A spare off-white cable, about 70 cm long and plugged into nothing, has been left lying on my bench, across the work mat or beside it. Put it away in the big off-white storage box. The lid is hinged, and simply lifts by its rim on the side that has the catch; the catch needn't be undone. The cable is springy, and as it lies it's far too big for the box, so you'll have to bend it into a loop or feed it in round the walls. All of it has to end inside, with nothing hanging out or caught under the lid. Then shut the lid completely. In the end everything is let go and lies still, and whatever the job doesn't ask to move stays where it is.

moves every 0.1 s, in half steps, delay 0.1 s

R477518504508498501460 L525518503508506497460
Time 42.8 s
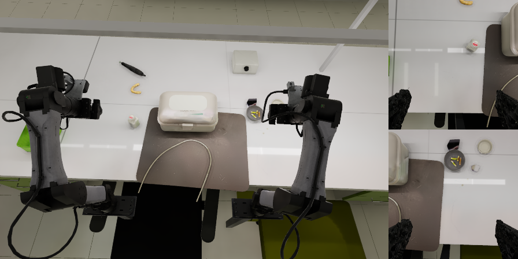C562 R581668349500587549600501498094 L402668354505589546600496496094

R455536506514498501460 L548534508517512496460
R434546509523496501460 L569544510526518493460
R453514511528500500460 L557510514530512495460
R459502523534504501460 L555500524535512492460
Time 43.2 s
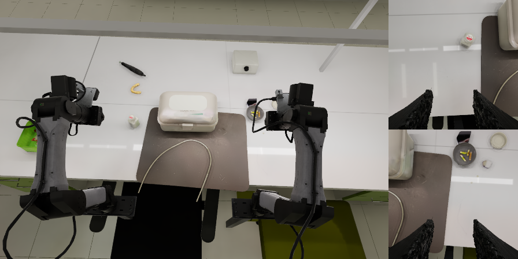C562 R571679348496587550600502504027 L410679352510588547599495488027

R457508528537506499474 L561504530539512489473
R440528526536504501491 L576526526537516489490
R459512523532506502500 L560508523530512488500
R465502529535508503500 L557498529535512488500
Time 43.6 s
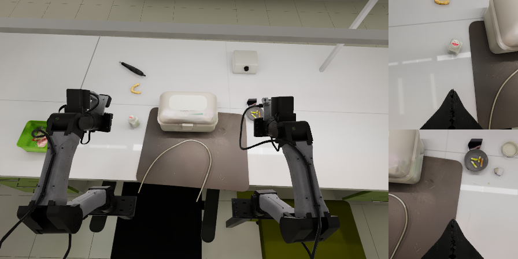C562 R562686348495581558600502506000 L419686353516582555598494480000

R459502533540508503500 L562500533539512488500
R441520529540504503500 L578518526539518488500
R460506525533506504500 L560500523533512487500
R462498530536510506500 L555492530537510487500
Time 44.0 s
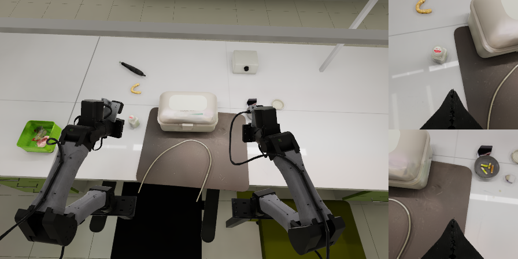C562 R554694350494575566600500509000 L429693355525576561595493470000

R456498534540510507500 L560494534540510486500
R440514528540506507500 L575510527542516486500
R457500526534508507500 L556496526535510488500
R460494530537510510500 L554488532537508487500
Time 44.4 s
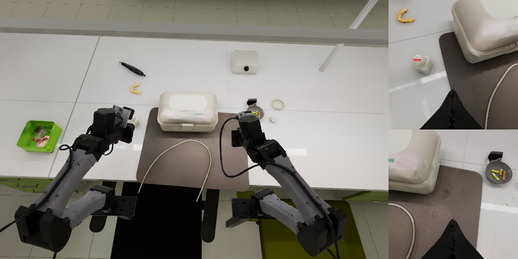C562 R545701351493568573599499511000 L438701356533568565592493461000

R453494533541510512500 L559484536543508485500
R440516528539506509500 L574502531543514485500
R456504526533506509500 L556490526536510486500
R456500530535508509500 L555486535536508486500
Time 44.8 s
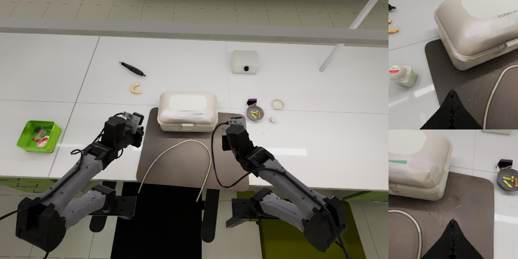C562 R537707353491560580599498513000 L447707357540559570588495453000

R448498533538508513500 L563488537538508485500
R433514529541506512500 L573508533538512485500
R430520526541506512500 L569512533534510485500
R429512528544506515500 L559494540532504485500
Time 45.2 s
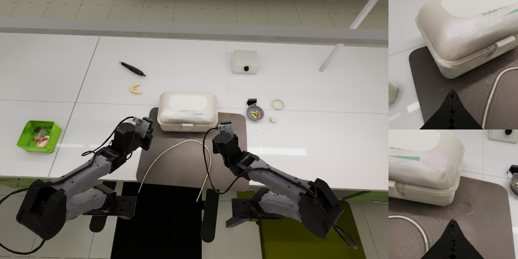C562 R528715354490551586599495515000 L456715359547553571584497447000

R428502530546506520500 L555480545533502483500
R429500532545506522500 L544472541530500484500
R432496531541506521500 L533474532522500487500
R439490530538504519500 L522472526520498488500
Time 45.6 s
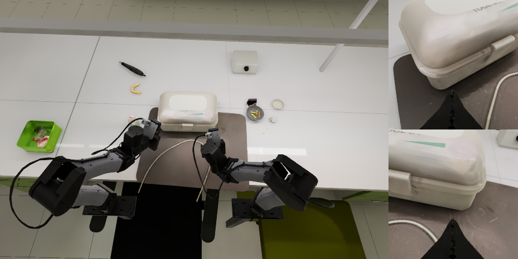C562 R517725357488539591599494515000 L462718364549546574583499445000

R456474524531504519500 L518470520517498489500
R464470525527504519500 L514472514514498492500
R466472525523504518500 L511474511511498494500
R467484524517504511500 L510478508509500493500
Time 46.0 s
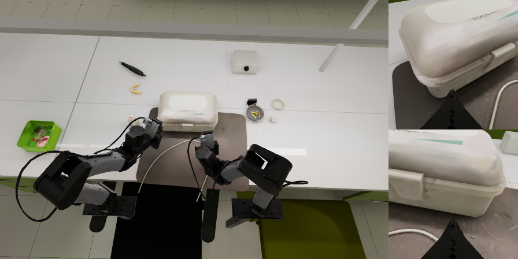C562 R512727360487531594599497515000 L463717365550543576584500445000

R469488520513504510500 L508480507507500494500
R471484519513502510500 L508480507507500494500
R477484515512502507500 L507486505504500495500
R480490513510502506500 L507488505
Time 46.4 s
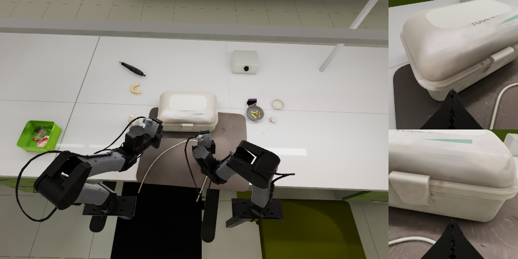C562 R509729362487528595599498514000 L464716366550540577584500445000

R480490513510502506500 L505492504
R479492515509502506500 L503494503
R482490512509502506500 L501496503
R485486511507502505500 L501496503
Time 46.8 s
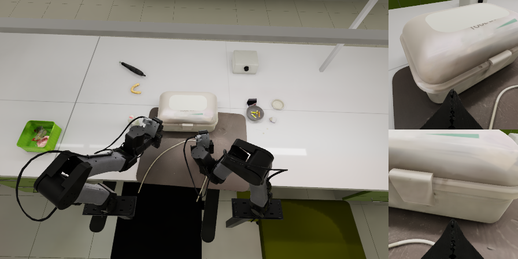C562 R507731363486527595599498515000 L464715366551539577584499445000

R488484508507502505500 L501496503
R491484507507502503500 L501496503
R491486507507504503500 L501496503
R491486507507502503500 L501496503
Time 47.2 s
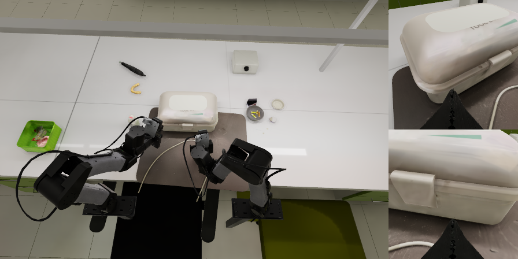C562 R507730364487526596599499514000 L464715366551539577584499445000

R491488505506502502500 L501496503
R495492502 L501496503
R497496501
hold
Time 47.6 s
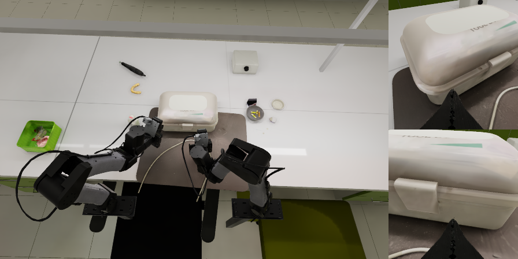C562 R506728364487523596599500513000 L464715366551539577584499445000

hold
hold
R500504517
R499508536
R498508544
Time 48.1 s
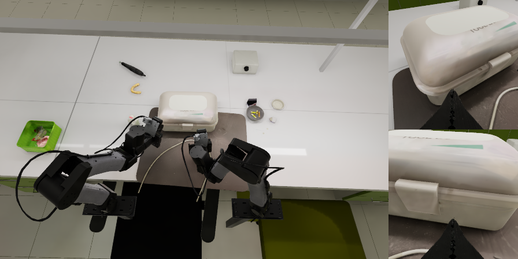C562 R505729365488523597599499513000 L465715366551539577584499445000

R500506545
R497498529497494501500
R495494519497492501500
R494488510497492501500
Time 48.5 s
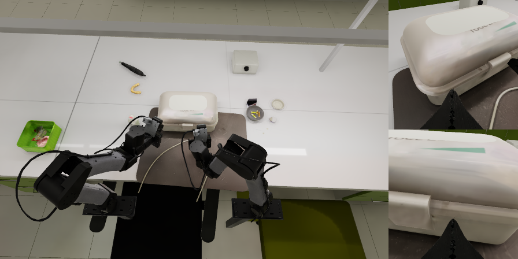C562 R506729371489523597599499512000 L465715366551539577584499445000

R495480507497494501500
R497468507497494501500
R497456507497494501500
R498440510
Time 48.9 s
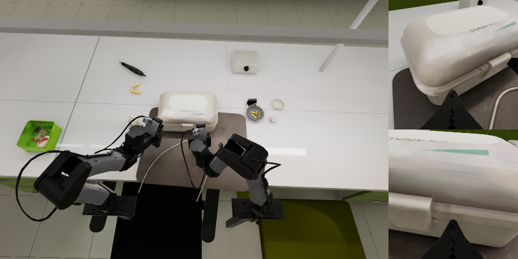C562 R505727371488523597599498513000 L465715366551539577584499445000

R497436512
R499428514
R499416519502498507500
R498408523503498508500
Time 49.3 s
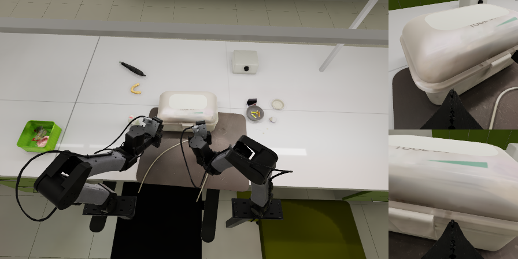C562 R505722371488526596599496514000 L464715366551539577584499445000

R498408527505498510500
R499422523503498508500
R501434520503498508500
R501450513502498507500
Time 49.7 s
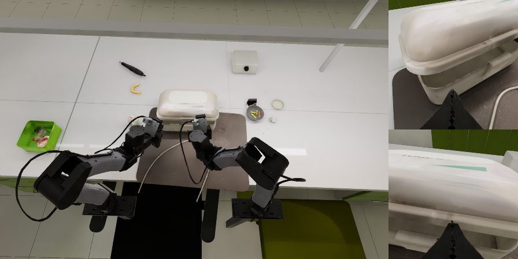C562 R505714374488526596599496513000 L464715366551539577584499445000

R500458511503498508500
R501460509503498508500
R501458509505498509500
R503458510505498509500
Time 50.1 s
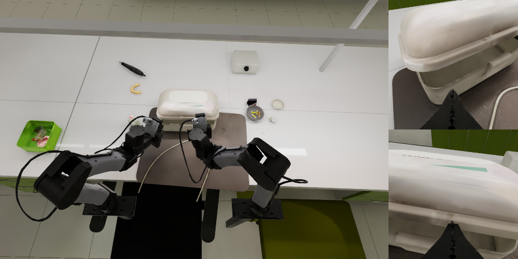C562 R505714374488527596599496513000 L464715366551539577584499445000

R503458510505498510500
R501460509505498510500
R500470506505500509500
R499488504
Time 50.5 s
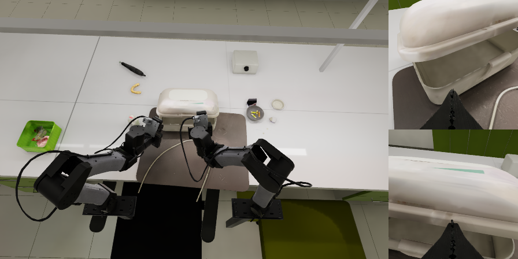C562 R505709375487524596599499514000 L464715366551539577584499445000

hold
hold
hold
R497516501 L508502518
R499532502 L517502539
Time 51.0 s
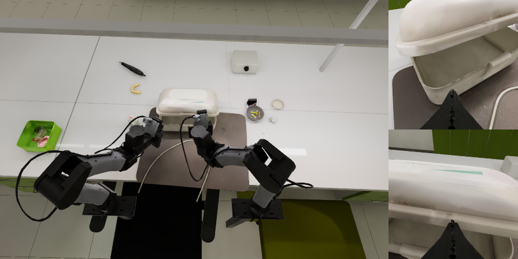C562 R505709375487524596599499514000 L465715366551539577584499445000

R499540513 L524506554
R500552522 L524506554
R502552518 L513502537
R499548514494498493500 L507500531505500498500
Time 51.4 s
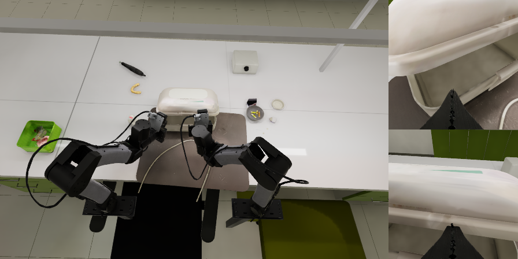C562 R506711379488521597599502512000 L468717374549542576584499446000

R495542513494496493500 L507502526505500498500
R494540509494496493500 L506510522505500498500
R496542505493496491500 L502514516505500498500
R496538500493496491500 L500510511508500497500
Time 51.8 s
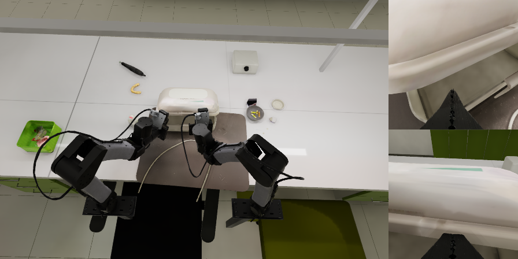C562 R506711380487521597599503513000 L469719377549542576584499446000

R496538499493496491500 L499510508508502497500
R496538499493496491500 L497512503505502498500
R496538499493498491500 L496516500
R499534497495498491500 L495518496
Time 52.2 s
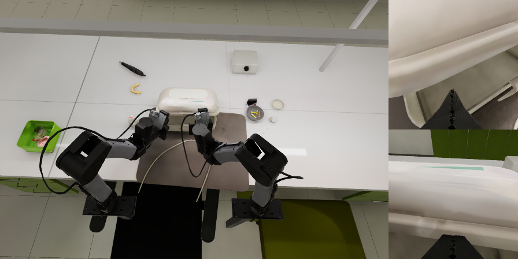C562 R505713381487522597599502513000 L470720378549540577585499447000

R500524496496498494500 L494522493
R500512496 L494524493
R501506496 L493522491
R501506496 L491522490
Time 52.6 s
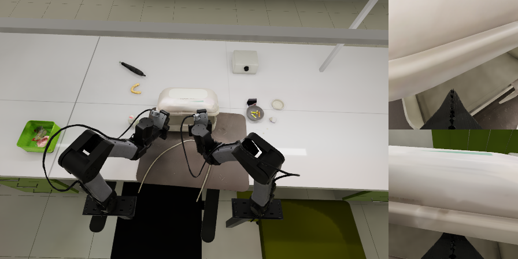C562 R505715381486523596599500514000 L470720379550538578585499447000

R501506496 L492522488
R503506497 L492522488
R501506496 L490524487
R501506496 L490524487
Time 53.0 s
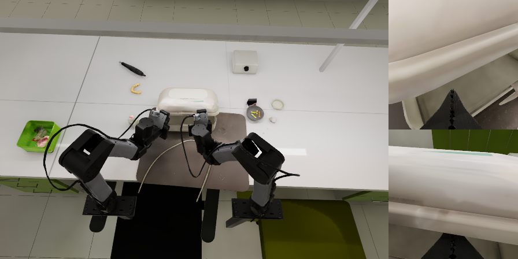C562 R505715381486523596599500514000 L470720378550538578585499447000

R503506497 L494522489
R503508497 L495522490
R503506497 L495522490494502504500
R501504498 L495522491494502504500
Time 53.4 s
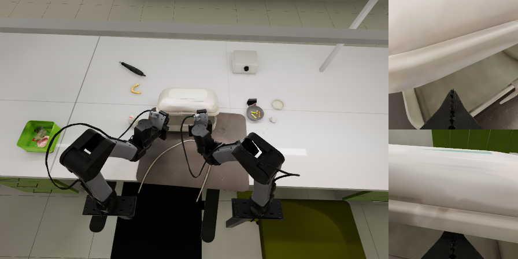C562 R505716380486524596599500514000 L470720378551535579584499446000

L497522492494500504500
L497520492494500504500
L497520492491500505500
L497520492491500505500
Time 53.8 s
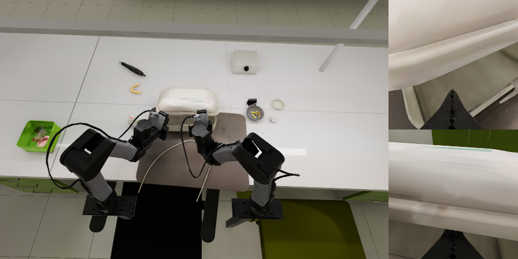C562 R505716380487524596599500514000 L470720378551535579584499446000

L497520492491500505500
L497520492492500503500
L498518495494500504500
L498516495494500504500
L498516495494500504500
R500486506496500500500 L498516495494500504500
R500472515492500499500 L498516495494500504500
R499452523480498496500 L498516495494500504500
R498424532471498497500 L498516495494500504500
R498400538461496500500 L498516495494500504500
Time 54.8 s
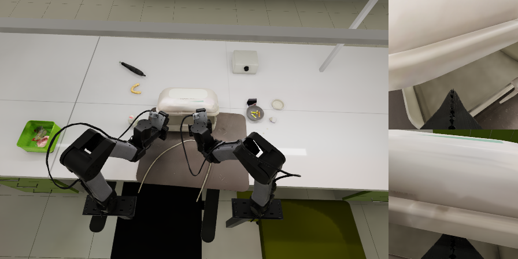C562 R505715383486532594599497515000 L470720378551535579584499446000

R501404535452494496500 L498516495494500504500
R504412538448492495500 L498516495494500504500
R510422536445490491500 L498516495494500504500
R512432541454488491500 L498516495494500504500
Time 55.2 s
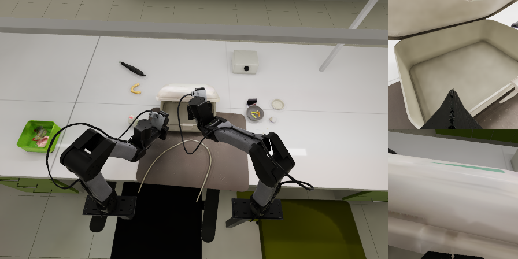C562 R503698393484549586598500519000 L470720378551535579584499446000

R512448552461488489500 L498516495494500504500
R513478548472488489500 L498516495494500504500
R512486541485488490500 L498516495494500504500
R511488532494490493500 L498516495494500504500
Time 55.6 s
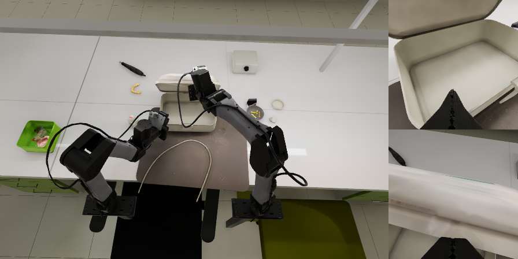C562 R504690403480560578597502523000 L470720378551535579584499446000

R507480531500492496500 L498516495494500504500
R506470535506494500500 L498516495494500504500
R506466535510496502500 L498516495494500504500
R507466531512496503500 L498516495494500504500
